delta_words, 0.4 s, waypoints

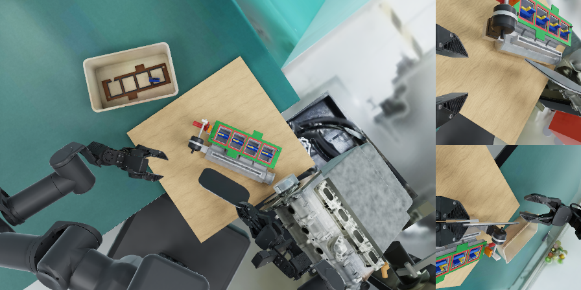R 72 1335 -128, -64 42 64, 45 -48 75, 4. L -188 1396 -9, 65 74 -17, -26 0 -97, 55. Camera 1532, 0 100 5, 100 0 0

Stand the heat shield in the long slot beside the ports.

R right 51 up 32 away 88 tipnear 21 ccw 8 tipleft 14 close 4 L right 0 tipaway 0 close 2
